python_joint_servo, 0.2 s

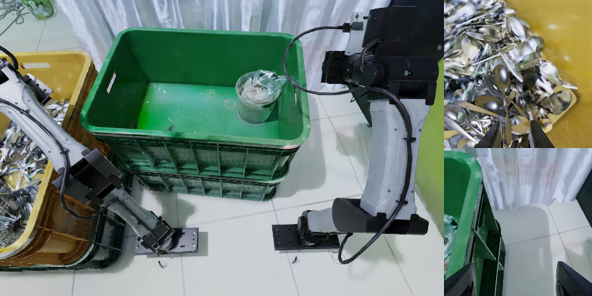R joints -4 81 117 -75 0 0, 330 -254 522, 78 -6 -62, -8 -100 0, 59. L joints 46 111 140 -84 5 -11, 318 533 437, 46 35 -82, 77 -61 18, 21. Camera -120 33 941, 48 0 -87, -3 -100 -2
right.servo_j([-0.069, 1.414, 2.050, -1.305, 0.005, 0.003])
right.gripper.move(0.059)
left.servo_j([0.797, 1.939, 2.445, -1.464, 0.089, -0.196])
left.gripper.move(0.021)

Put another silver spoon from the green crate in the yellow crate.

right.gripper.move(0.060)
left.servo_j([0.707, 1.789, 2.475, -1.577, 0.126, -0.065])
left.gripper.move(0.022)
